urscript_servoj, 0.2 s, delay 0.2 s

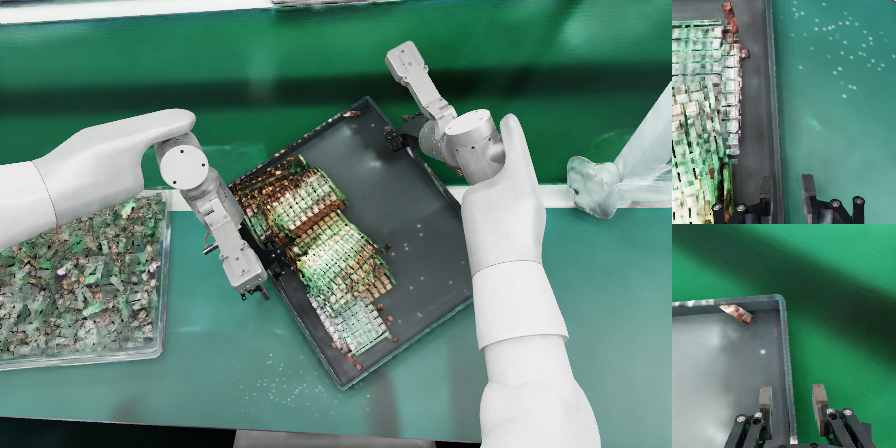R joints 47 15 -36 -48 13 35 34, 655 -107 47, 53 47 -71, 66 -75 -1, 29. L joints -82 25 115 -70 -32 -19 -67, 354 60 48, -41 -36 -84, -66 76 0, 21. Camera 172 -182 858, 34 18 -92, 16 -98 -13
servoj([0.8207, 0.2668, -0.6308, -0.8405, 0.2313, 0.6128, 0.5925]) # right
rq_move(150) # right
servoj([-1.4298, 0.4316, 2.0042, -1.2172, -0.5543, -0.3271, -1.1688]) # left
rq_move(179) # left

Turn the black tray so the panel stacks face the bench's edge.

servoj([0.8123, 0.2646, -0.6353, -0.8341, 0.2295, 0.5925, 0.5882]) # right
rq_move(146) # right
servoj([-1.4266, 0.4181, 2.0102, -1.2083, -0.5473, -0.3091, -1.1486]) # left
rq_move(176) # left
